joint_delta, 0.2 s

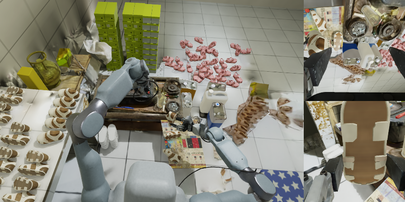R joints -5 24 -42 94 71 -7 -36, 554 -115 207, 42 85 -32, 88 -47 -10, 54. L joints -78 -79 114 -62 96 -31 -61, 634 45 421, 28 -28 -92, 95 24 22, 82. Camera -80 5 1338, 57 3 -82, 9 -100 3

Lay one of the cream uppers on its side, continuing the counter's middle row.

R380542569583615576698459 L470461505467541512498499
